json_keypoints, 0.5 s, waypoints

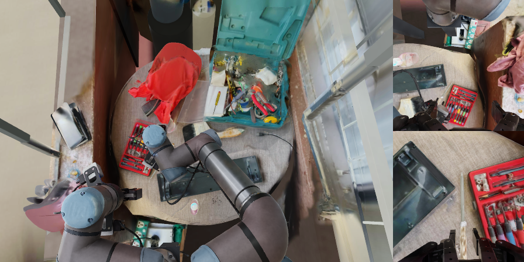R 451 181 40, 0 -1 -100, 56 83 0, 30. L 278 288 335, 18 0 -98, 0 100 0, 87. Camera 206 60 1223, 28 -2 -96, -5 -100 1
{"right": {"points": [451.1, 181.1, 159.5, 437.2, 160.0, 39.6, 464.9, 201.1, 39.4]}, "left": {"points": [257.1, 288.2, 453.5, 278.4, 341.8, 335.5, 277.9, 234.8, 335.3]}}

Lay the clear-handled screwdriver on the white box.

{"right": {"points": [451.4, 181.5, 133.4, 437.1, 159.8, 13.6, 465.2, 201.4, 13.2]}, "left": {"points": [257.0, 288.5, 453.7, 278.5, 342.2, 335.6, 278.0, 234.9, 335.5]}}
